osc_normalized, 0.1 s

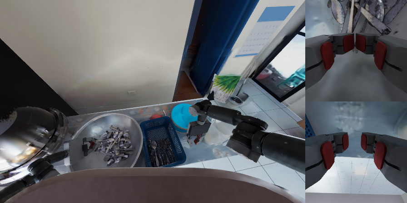R 351 -329 69, -23 -4 -97, 20 -98 0, 36. L 367 505 36, 51 -8 -85, -85 -15 -50, 5. Base. Head 0 50. Camera 78 0 951, 63 0 -77, 0 -100 0

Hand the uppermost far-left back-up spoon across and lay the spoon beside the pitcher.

[0.000, 0.000, 0.000, 0.000, 0.000, 0.000, 0.32, -0.002, 0.002, -0.001, 0.000, 0.000, 0.000, 0.93, 0.000, 0.000, 0.000, 0.000, 0.000]
